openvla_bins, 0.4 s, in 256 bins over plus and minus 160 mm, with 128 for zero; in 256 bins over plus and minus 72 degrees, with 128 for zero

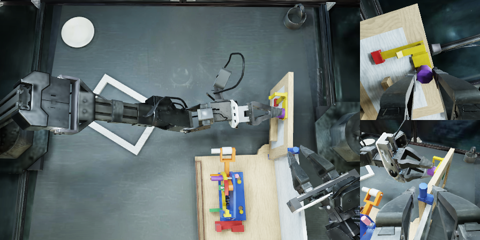R 254 73 660, -40 -82 42, 91 -40 9, 22. L 229 -19 725, 99 -13 -3, -3 1 -100, 22. Camera 857, 0 -20 -98

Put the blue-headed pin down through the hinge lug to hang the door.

132 134 118 128 128 128 96 128 128 128 128 128 128 44
